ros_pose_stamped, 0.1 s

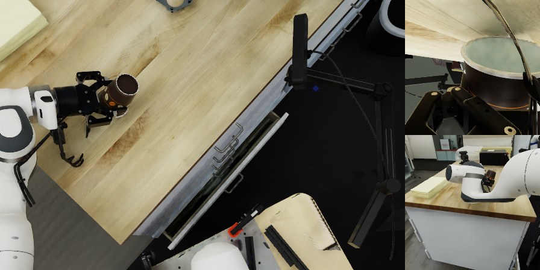R 555 18 243, -15 -91 -40, 99 -17 1, 74. Camera 139 -9 1207, 23 -11 -97, -44 -90 0
pose: {position: {x: 0.5546, y: 0.0184, z: 0.2426}, orientation: {x: 0.640, y: 0.538, z: -0.419, w: 0.356}}
gripper: {position: 0.0744}

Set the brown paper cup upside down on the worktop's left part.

pose: {position: {x: 0.5551, y: 0.0268, z: 0.2366}, orientation: {x: 0.642, y: 0.536, z: -0.420, w: 0.354}}
gripper: {position: 0.0741}
